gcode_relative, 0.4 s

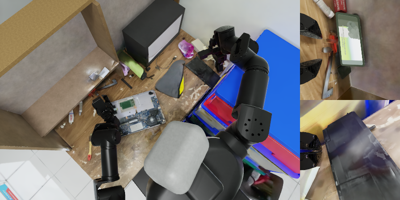R 239 -650 13, -44 2 -90, 81 -42 -41, 0. L 601 67 53, 84 -8 -54, -10 -99 -1, 44. Camera 152 40 1092, 22 -19 -96, -66 -75 0

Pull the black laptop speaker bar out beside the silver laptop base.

T1 G91 G1 X-9.0 Y1.8 Z1.9 A0.0 B2.6 C0.0 S0.0
T2 G91 G1 X16.9 Y-1.8 Z-16.8 A-0.1 B-0.1 C1.1 S38.7
